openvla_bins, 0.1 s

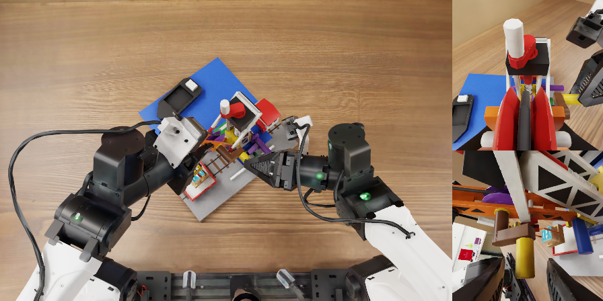R 54 24 729, -91 -12 40, 41 -8 91, 36. L -45 -15 670, 64 -43 64, 69 69 -23, 27. Camera 890, -1 -31 -95

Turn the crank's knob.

126 127 129 128 128 128 100 128 128 128 128 128 128 62
